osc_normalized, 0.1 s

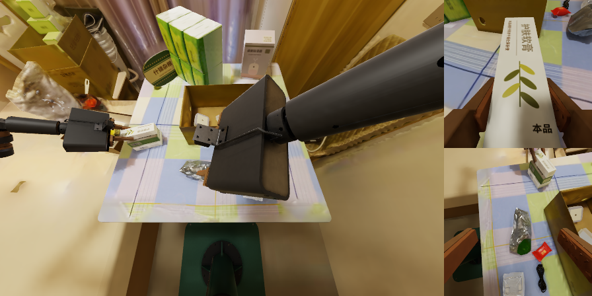R 437 27 262, 11 60 -79, 98 -18 0, 72. L 590 349 86, 22 -79 -57, -96 -27 -1, 36. Base. Head 0 66. Camera 346 -1 494, 41 0 -91, 0 -100 0

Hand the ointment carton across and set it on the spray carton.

[0.000, 0.000, 0.000, 0.000, 0.000, 0.000, -0.99, 0.003, -0.001, -0.007, 0.000, 0.000, 0.000, 0.12, 0.000, 0.000, 0.000, 0.000, 0.000]
